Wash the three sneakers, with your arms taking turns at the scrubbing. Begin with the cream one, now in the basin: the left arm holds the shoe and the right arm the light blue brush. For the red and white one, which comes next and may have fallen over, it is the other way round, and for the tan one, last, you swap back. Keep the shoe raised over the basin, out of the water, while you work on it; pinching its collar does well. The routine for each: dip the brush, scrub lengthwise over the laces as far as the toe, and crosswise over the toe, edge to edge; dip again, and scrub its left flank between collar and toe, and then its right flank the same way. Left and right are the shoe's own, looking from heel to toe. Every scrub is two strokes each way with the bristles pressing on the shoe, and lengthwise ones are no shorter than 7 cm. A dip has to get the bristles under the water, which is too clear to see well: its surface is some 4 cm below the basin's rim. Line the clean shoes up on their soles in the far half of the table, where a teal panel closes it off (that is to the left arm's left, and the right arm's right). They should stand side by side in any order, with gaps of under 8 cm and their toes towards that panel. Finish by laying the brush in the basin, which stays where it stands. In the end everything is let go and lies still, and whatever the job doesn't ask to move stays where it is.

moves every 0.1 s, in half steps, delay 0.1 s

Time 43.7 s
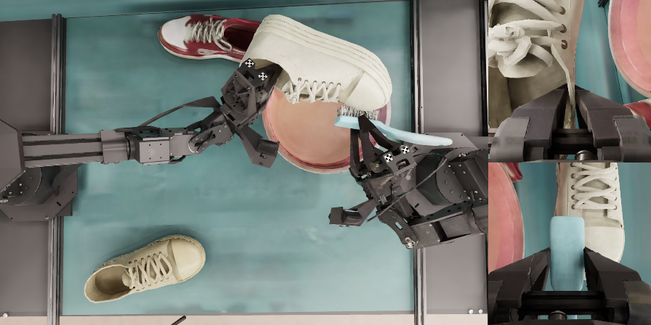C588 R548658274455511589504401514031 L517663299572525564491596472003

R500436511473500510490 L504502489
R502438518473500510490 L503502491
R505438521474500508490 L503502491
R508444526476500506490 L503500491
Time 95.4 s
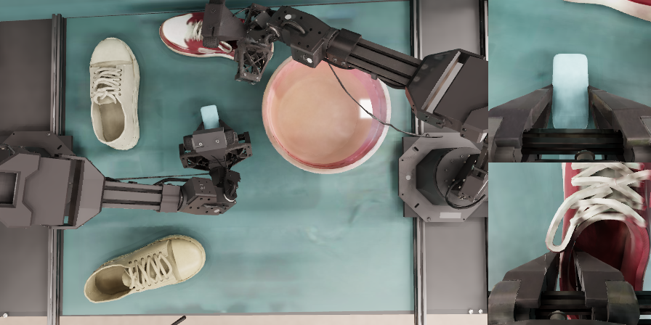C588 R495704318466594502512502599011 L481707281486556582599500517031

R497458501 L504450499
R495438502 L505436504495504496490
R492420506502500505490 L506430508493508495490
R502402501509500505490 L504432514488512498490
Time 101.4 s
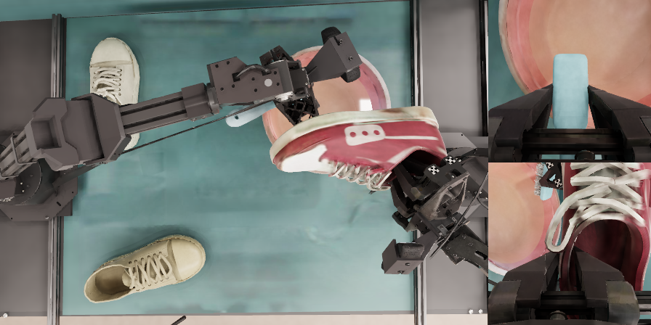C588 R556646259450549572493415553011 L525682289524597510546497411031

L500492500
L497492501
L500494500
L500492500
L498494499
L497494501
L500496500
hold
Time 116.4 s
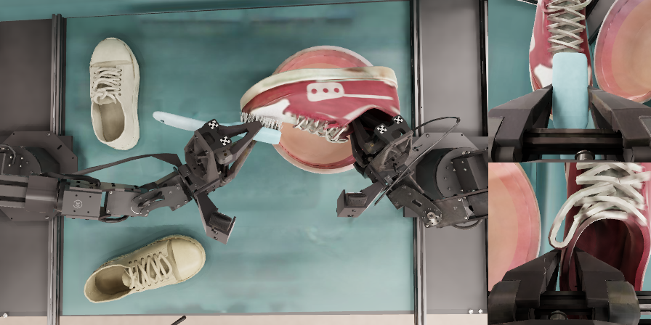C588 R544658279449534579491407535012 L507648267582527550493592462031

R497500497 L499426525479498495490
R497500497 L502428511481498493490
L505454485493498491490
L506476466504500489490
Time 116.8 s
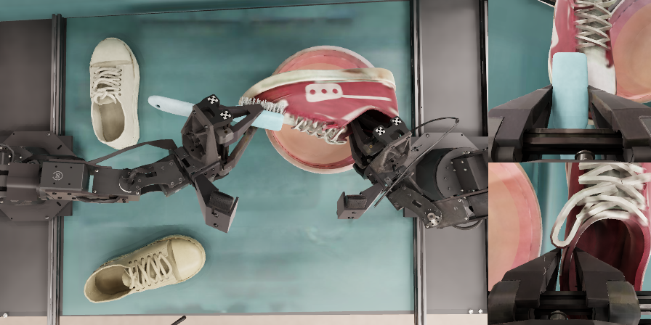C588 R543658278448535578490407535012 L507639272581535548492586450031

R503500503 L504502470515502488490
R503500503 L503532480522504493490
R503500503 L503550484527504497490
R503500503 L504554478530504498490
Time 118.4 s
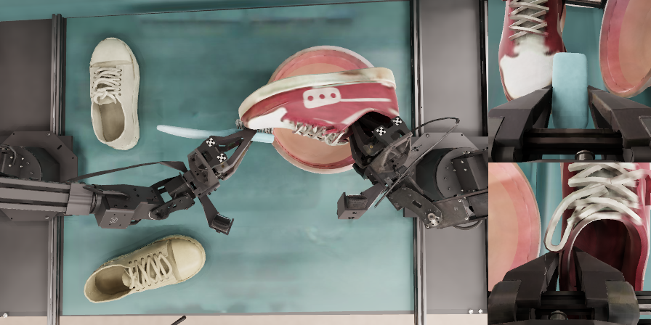C588 R543657278448534578491407534011 L505661268582512557498599483030

R502504501 L505408504470502496490
R502504501 L503404516472502496490
R502504501 L501406532472500494490
L498410546470498494490
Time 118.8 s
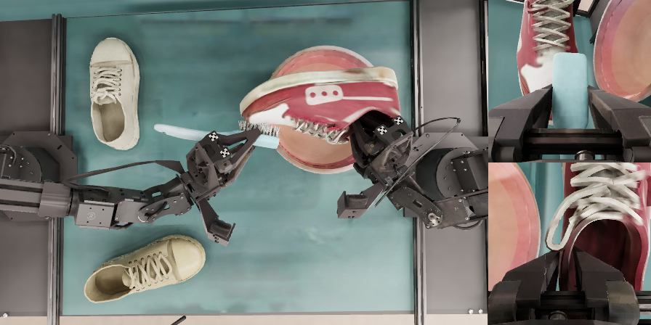C588 R544657278449534579491407535011 L507652266582524551493594467030

L497420544472498494490
L499422540474498495490
L499424525479496495490
L502428511481496493490
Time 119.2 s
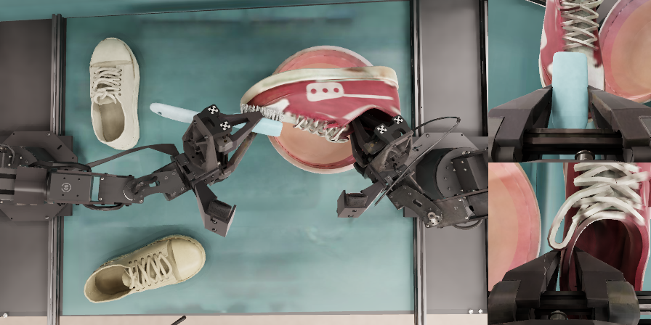C588 R544658279449535579491407535012 L507644270582532548492589455030

L506452483493498491490
L506474464503502491490
R502500505 L504504472516504491490
R503502503 L501530485522504493490
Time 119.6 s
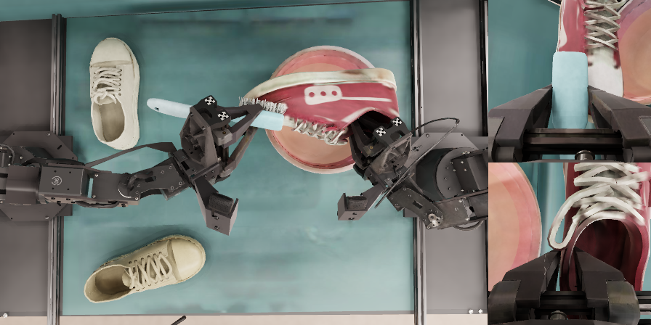C588 R543657278448534578490407535012 L507638271581531550496587451030

R503502503 L502550488527504495490
R503502503 L505556480529502497490
R499500502 L504558472530502498490
R497496501 L504566472530502498490
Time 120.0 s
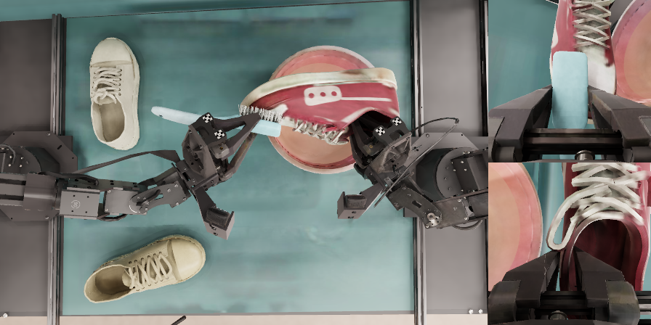C588 R544658278449535579489407535011 L506645269582520553501594465030

R496492499 L500574489530502500490
R495492496500498506490 L495580507528500499490
R495494496 L492578527525498501490
R498498495 L492564535522496497490
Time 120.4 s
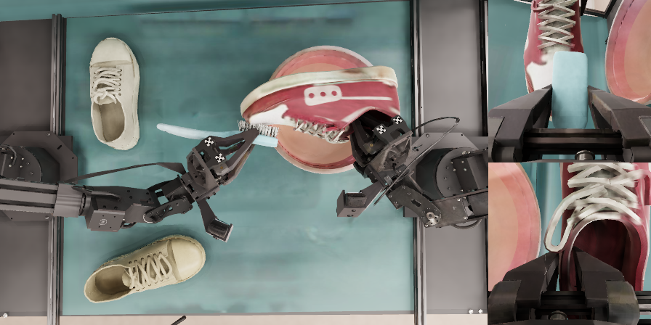C588 R544658279449534579491407534011 L506655266583510555502598479030

L491542531515496499490
L497516503511498500490
L502500482
L504498478
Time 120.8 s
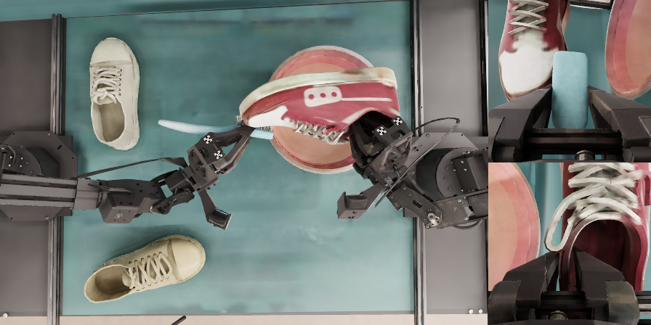C588 R544657278448533578491406534011 L505663270582503557503599490030

L505494474
R502500505 L508488473
R502502505 L509484474
R502500505 L512484472
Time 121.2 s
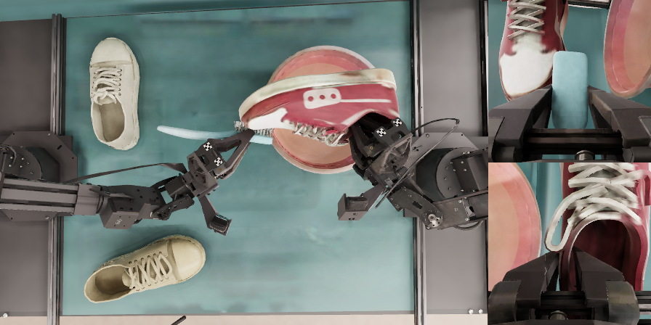C588 R543658278447534578491407534011 L505664268582504557502600491030

R503502503 L511482476
L511482476
L509486476
L509486482
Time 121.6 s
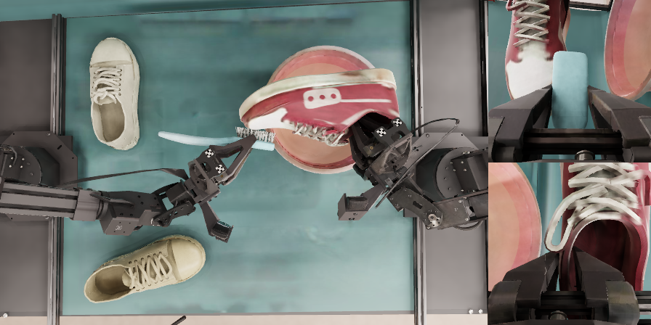C588 R543658278447534578491407534011 L505663265582504557502600491030

L507488486
L507490492
L507490492
L508490490
L507490492
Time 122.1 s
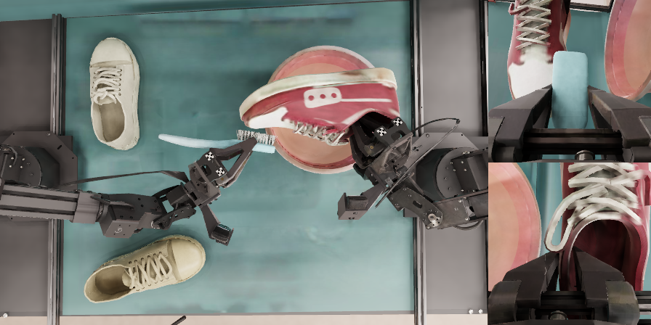C588 R544658278448534578491407534011 L506662264582504557502600491030

L505492493
L502496494
hold
hold
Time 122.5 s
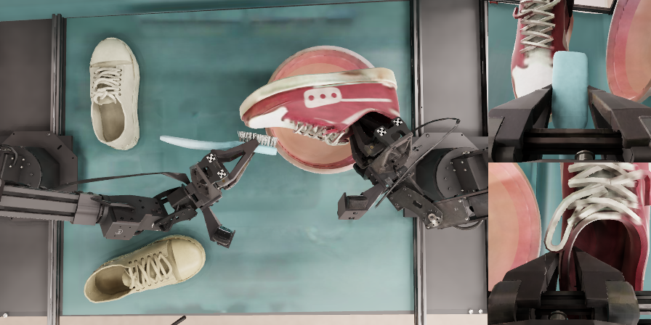C588 R544658278448534578491407534011 L506661263582503557503600491030

hold
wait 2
R512508502494502492490 L501492503489492500490
R527518503488504485490 L503486503480486501490
R537524503483506481490 L506482502474482501490
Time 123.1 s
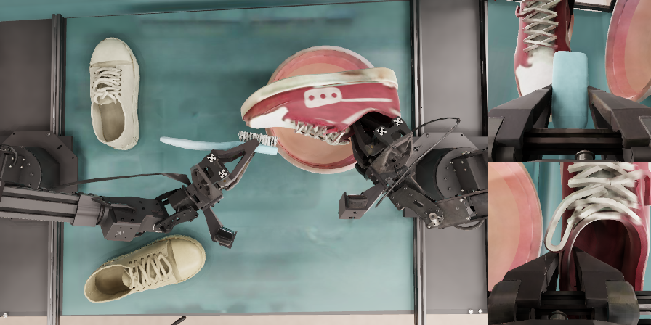C588 R545659278449537578488407536011 L507661263581505559502599488030

R544526503480506480490 L505474504470480500490
R547524500478506479490 L506474508466478501490
R547526498476506479490 L506474513461476501490
R548522491473504480490 L509474516461474501490
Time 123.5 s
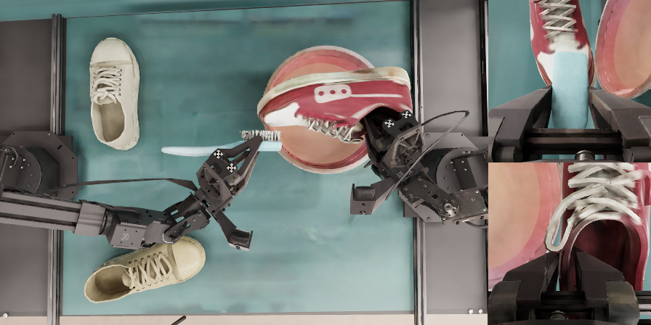C588 R553663279458552575477414547011 L508659264572518567502596472030

R547518487473502480490 L512478519460474500490
R542510483473500482490 L515492524461474503490
R537504479472498484490 L518504532459476507490
R530496475471496487490 L521514542459476507490
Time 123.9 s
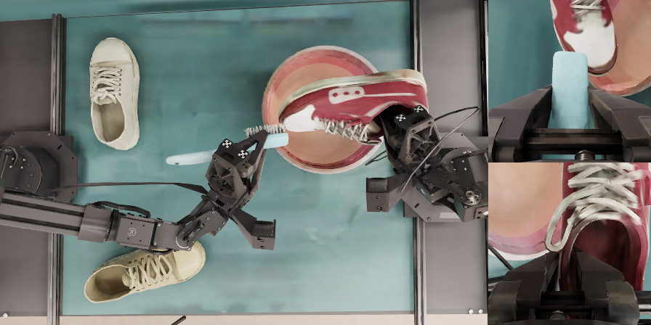C588 R561666278467566568468425557011 L510656265562533571505589454030

R527490471470496489490 L524518547459474507490
R523488470472494490490 L526524545459476509490
R520486469472494490490 L529528544459478507490
R514484467471492492490 L531536545457480506490
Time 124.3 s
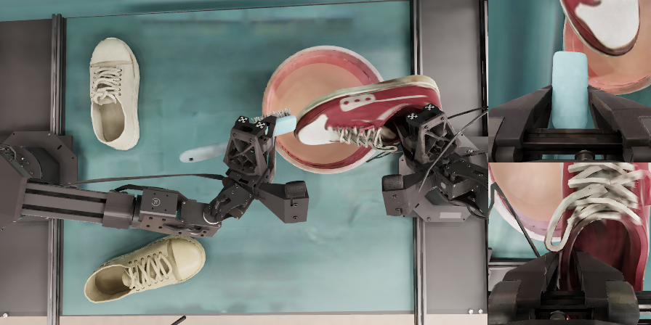C588 R569666273473580553458440569011 L514661272547557568509574433030

R510480465473492492490 L533540544457480506490
R506480466473490492490 L535544544458482504490
R504482465473490492490 L536546542458482504490
R499482468474490495490 L534550542457484502490
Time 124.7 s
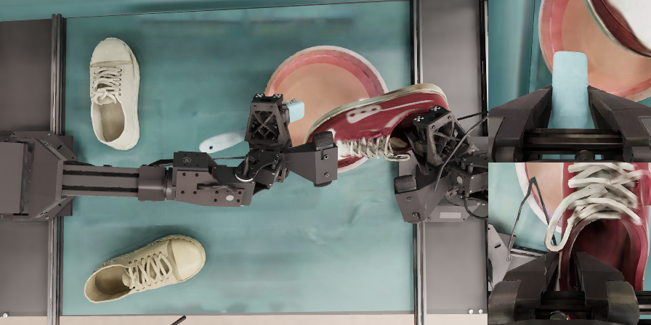C588 R573664269477589539451455574011 L520670279535575556515555418030

R496480469474492495490 L533552539457484502490
R491480471474492495490 L531552539458486500490
R489482473474490495490 L530554534458486500490
R483482475476492496490 L528550529461488497490
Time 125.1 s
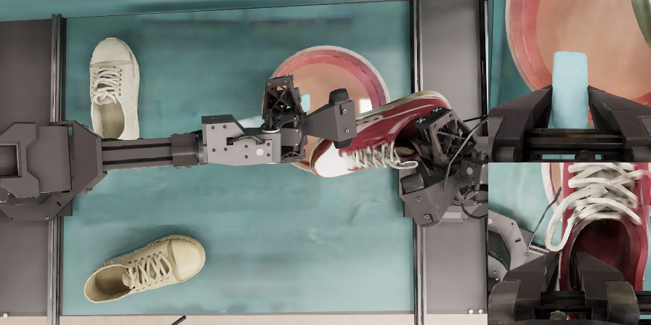C588 R574662265481595525445468578011 L525682284527589538521533408030

R481482476477492498490 L526550528463488495490
R481486483483494500490 L519526519478492496490
R478486486485496501490 L515522518482494496490
R477486488483494500490 L516518514480496495490
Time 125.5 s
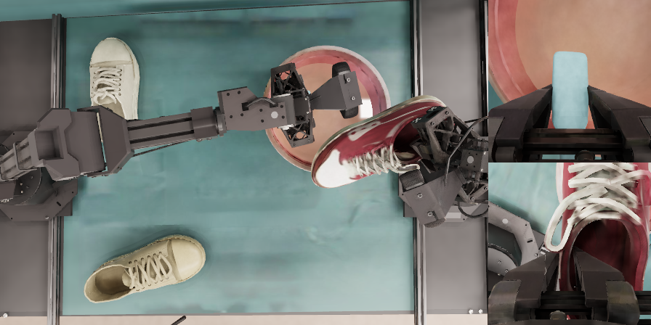C588 R574661263484598515442478579011 L527692288523595522528515405030

R477486488485494501490 L514518514483496494490
R474486491487496502490 L511514517487496495490
R473486492487496502490 L512508515489496494490
R473486492487496502490 L510506514491496495490
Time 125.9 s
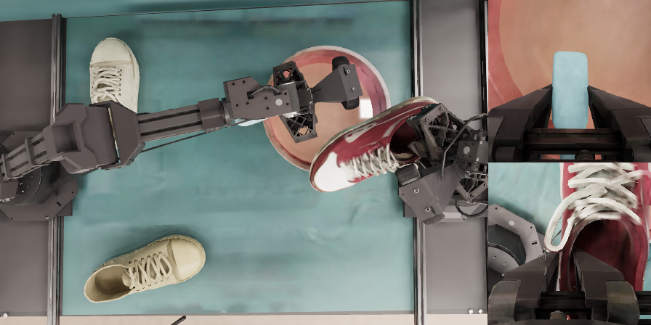C588 R572660262486599508440485579011 L529698288522597513530506405030

R475488493488498504490 L511502512494498494490
R479490493490496503490 L509496512496498494490
R477488494490496503490 L509494510498498493490
R472488494488496504490 L508494513500498494490
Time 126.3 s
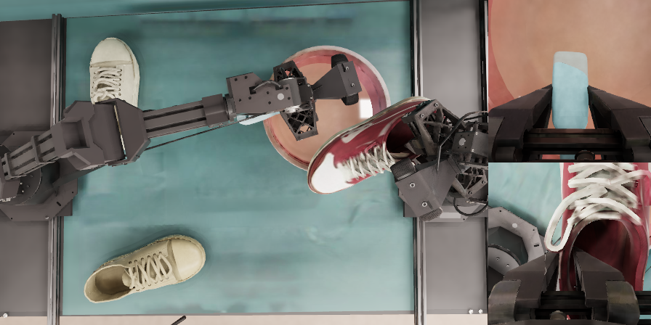C588 R571659262487599504440489579011 L530701288522597509531502405030

R469486497486496504490 L511496512500500494490
R472486496488498504490 L509496510500500494490
R477490494492498506490 L509488512500500494490
R482490491494496506490 L507484511500500494490
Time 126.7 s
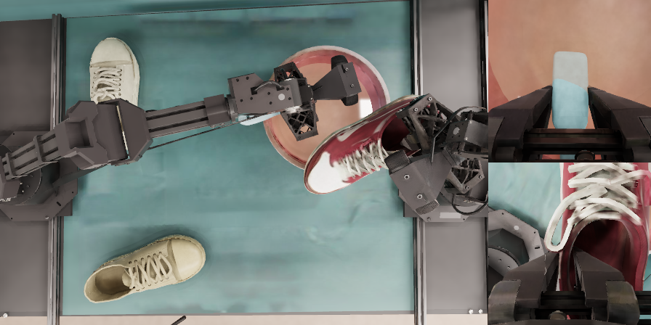C588 R569659263488599499440493580011 L530703288522597509531501405030

R482492491494496504490 L507484511500498494490
R483492494494498504490 L506482513503498492490
R484492492496498505490 L507480511503500492490
R487494495496498505490 L503484510
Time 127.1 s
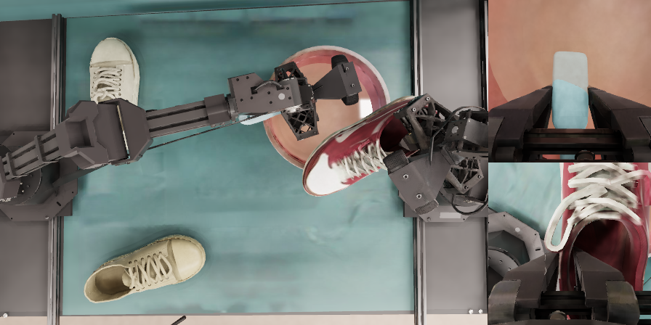C588 R568658262487599498439494579011 L531703288523597509531501405030

R491496497 L500486506
R494498498 L499486504
L500484500
L500486500
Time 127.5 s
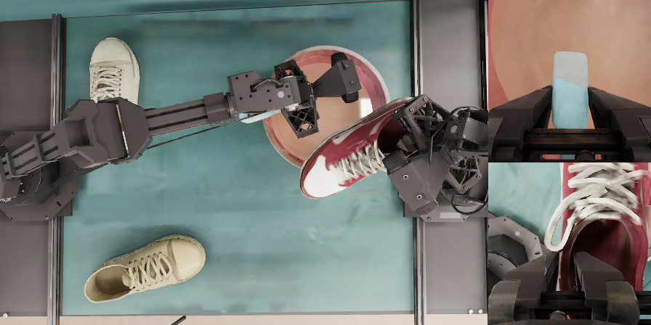C588 R566657262485599496439494579011 L531703289524597509531501405030

L502490501
hold
hold
hold
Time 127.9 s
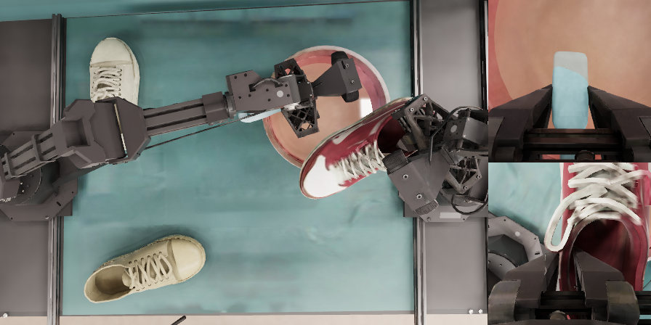C588 R566657262485599496439494579011 L531702289525596509531501405030

R490496505496500501490
R483494507490498499490
R498496506492500499490 L498486499
R518500498495502496490 L496474499
R532500494 L494460494504500499490
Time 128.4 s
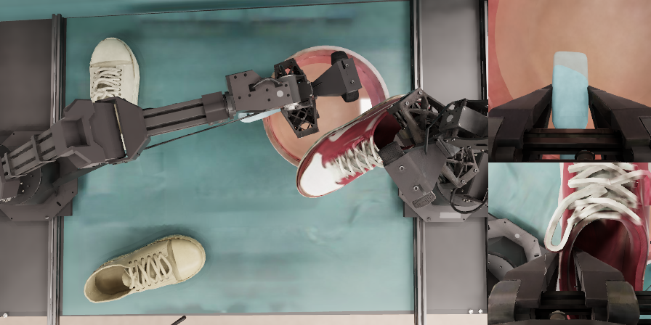C588 R565657263485599492439497579011 L531701289524597509531501405030

R537502492499502496490 L493454489511502500490
R539506497499504496490 L491452478520504499490
R539510497500504494490 L489456466523508500490
R535510502500506494490 L490458452527510501490
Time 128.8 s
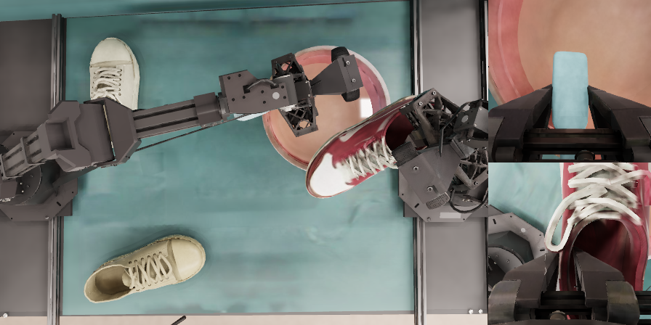C588 R569656262486599492439498580011 L529693291525596516531507405030

R530508504499506496490 L488462451531510503490
R524504509501506496490 L486468450535510502490
R522500510501508496490 L482472449537512503490
R513496511503508499490 L483478447539512503490
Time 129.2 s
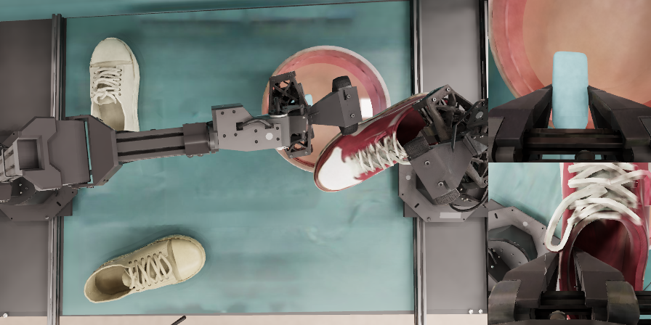C588 R574655264486599494443497582011 L526684283526590534525528407030

R508490513502510501490 L483482447541512504490
R500482517503510503490 L485486448544512503490
R493476519502510505490 L485490446545514503490
R486476521502510505490 L485494446545514503490
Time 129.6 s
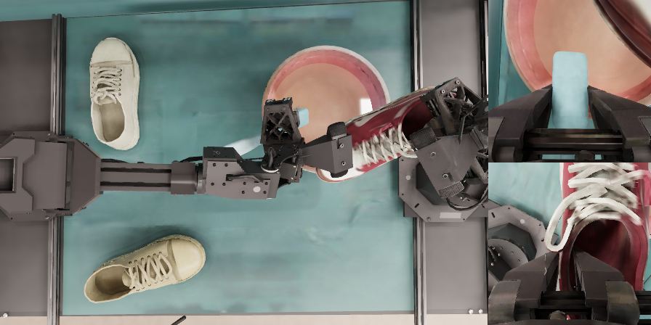C588 R574654266485599495447496585011 L523680276527582551519547414030

R482476521502510505490 L488494445545514503490
R476476521502510507490 L488496445547514504490
R473476522502510507490 L487496448548514502490
R467478520502510507490 L489496447547514500490
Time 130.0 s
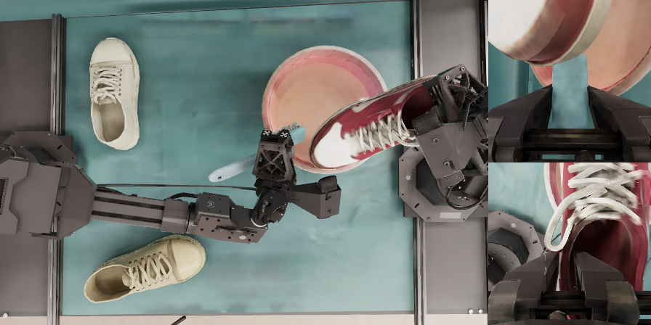C588 R571649271481598499452492587011 L521677267532564570511571430030

R463480521500510506490 L490494450549512500490
R460484518500510506490 L493492455549512500490
R459486515500508506490 L495496456549512500490
R455490512500506506490 L495500460549512500490
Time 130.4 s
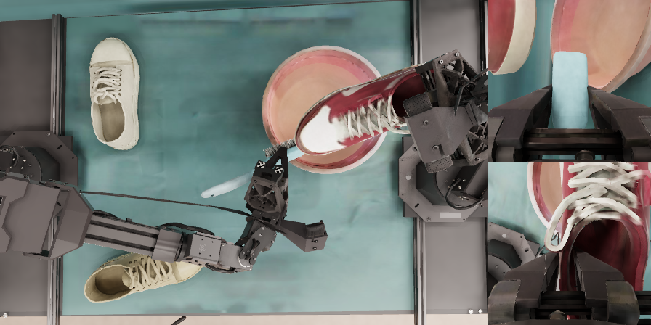C588 R564645275477597500458490590011 L519672259540542582509587451030

R455494507501506504490 L497506461550512503490
R453500500 L498502465550512503490
R455504497499502502490 L496500469551510501490
R460508492497500501490 L496496475549508500490
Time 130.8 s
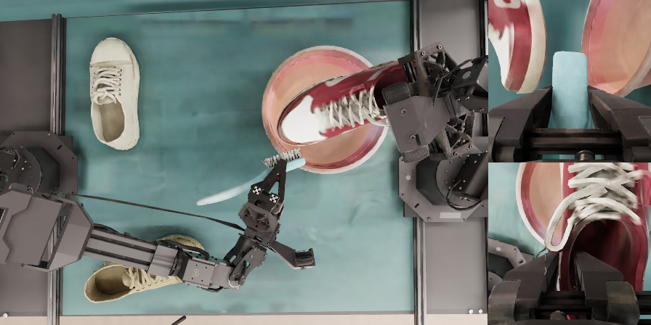C588 R557645276475597501461489591011 L519666254546518587508597476030

R465510490 L497498480542508500490
R472512490498498499490 L498502482535508502490
R478510490 L499506485529506502490
R484506490 L499510485525504502490
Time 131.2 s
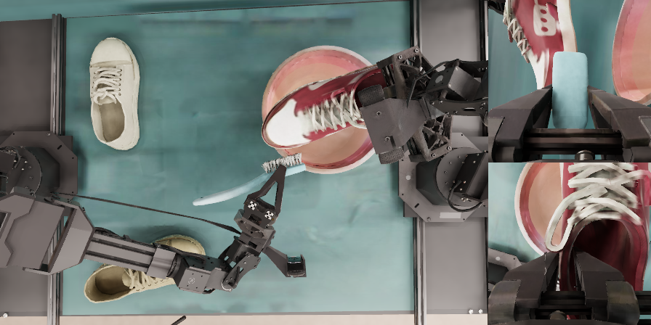C588 R551647275475597500460490591011 L518660253549498587509600497030

R486506491501498498490 L498512487523504502490
R486506491 L500514487522504504490
R486506491 L500514487520504503490
R488504492 L500516487518504502490
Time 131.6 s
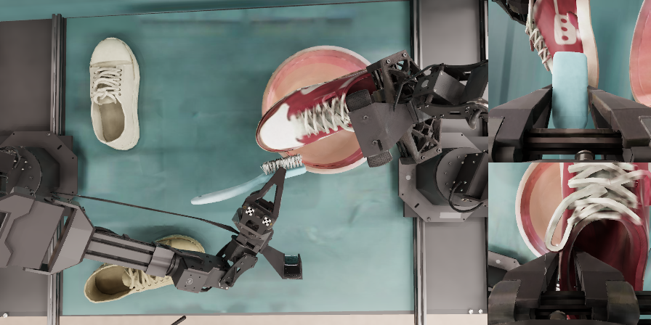C588 R549649274477597499460491591011 L518657253550489586511599507030

R494502494 L501522490514502503490
R496500494 L503526492509502503490
R499498496 L503530492507502505490
R499498496 L502532494504500506490
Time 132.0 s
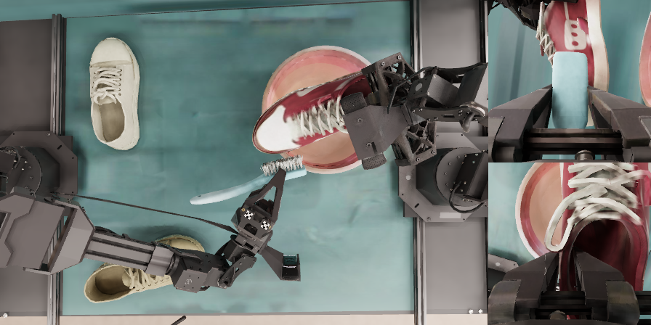C588 R548649274476597499459491591011 L517655252551483584512599512030

R499498496 L502532494504500506490
R499498496 L502532494504500506490
L502526494
L501516496
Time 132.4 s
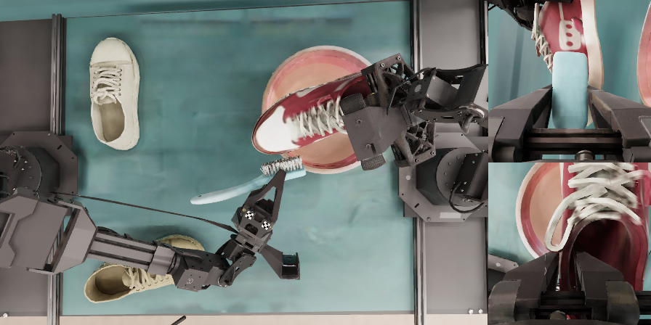C588 R547649274476597499459491591011 L518657252551483584510599514030

L499508496
L499504496
L501500496
L501500496
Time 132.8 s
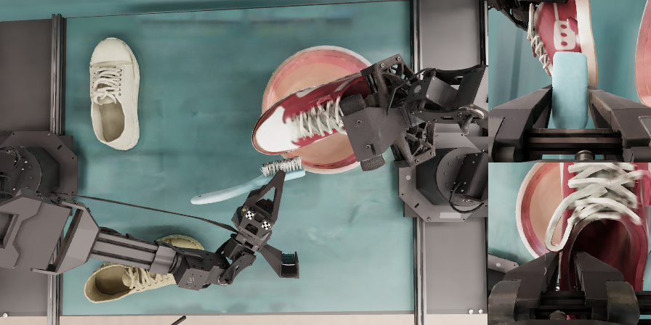C588 R547649273476597499460491591011 L517659252552483584509599514030

hold
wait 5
L497498520501498498490
L495498543503494497490
L506498543503492499490
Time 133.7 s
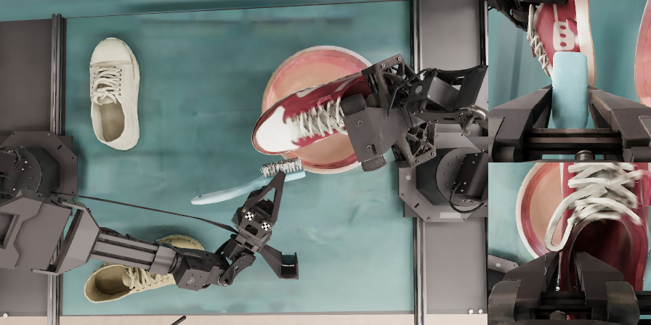C588 R547649273476597500460490591011 L518659252552482584510598515030

L514496537501488498490
L539490529498478495490
L558486529496470492490
L567480539497470490490
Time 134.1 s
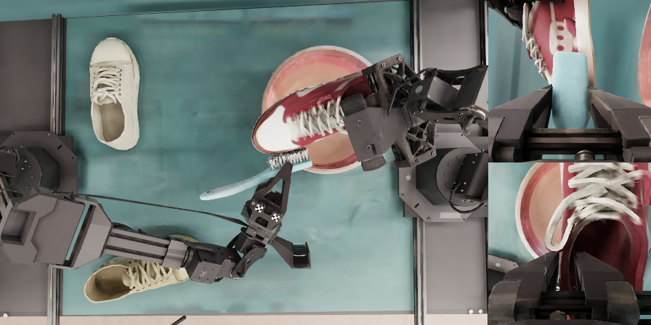C588 R547649274476597500460490591011 L522659256545481587510598517030

L569478546497474490490
L548482538496482492490
L546480533498492495490
L553476536498500495490
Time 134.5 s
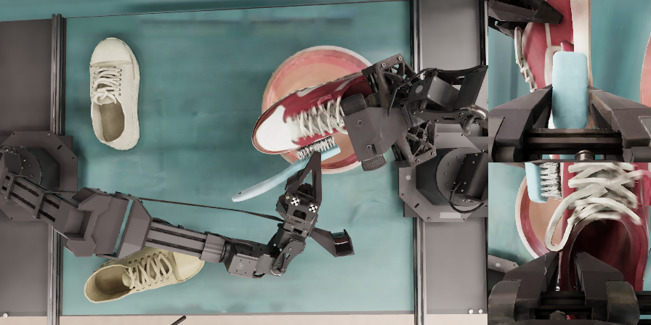C588 R547649274476597500460490591011 L533657260533480592510598517030

L547478536
L534478531
L508480518
L489484507
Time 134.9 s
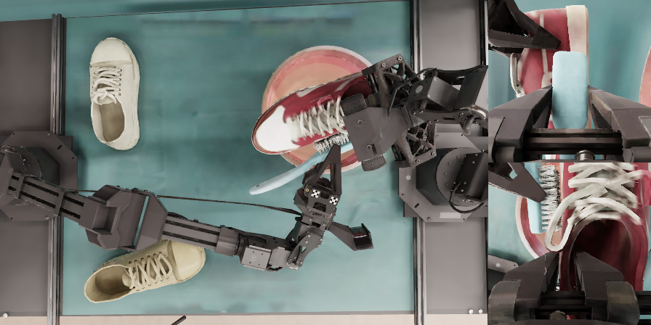C588 R547649273476597500460490591011 L540657263534481592511598517030

L465488496499498497490
L445480489499496496490
L427470478499504496490
L420470476501514498490
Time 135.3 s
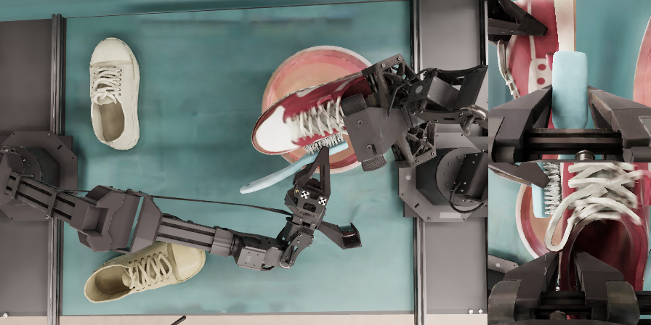C588 R547649273476597500460490591011 L535661262534481592509598517030

L440470485501512498490
L439474493500518500490
L434478495501526504490
L439476499499524504490
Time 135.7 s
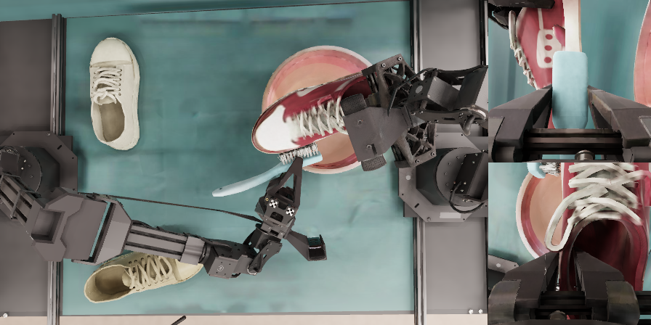C588 R547649273476597500460490591011 L524662258544481588509598517030

L452476504499516502490
L483476513499504497490
L505478517499494496490
L532474524498482493490
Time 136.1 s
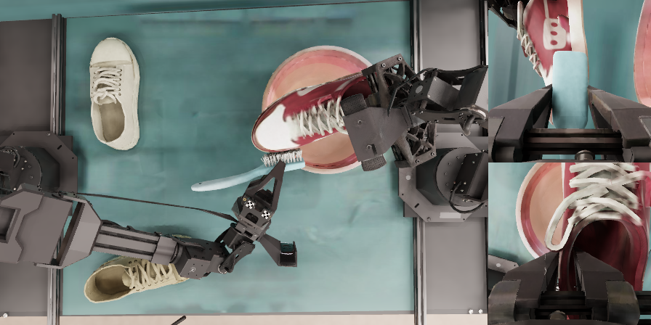C588 R547649273476597500460490591011 L518661256553482583508598516030

L555474530497470490490
L568482537497470490490
L572480543495474490490
L551482535496482492490
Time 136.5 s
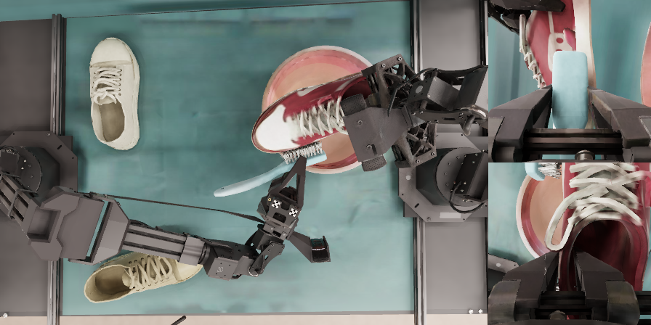C588 R547649273476597500460491591011 L528658259540480589510598517030

L545480535498492495490
L552478533
L546480531
L535480527499500497490
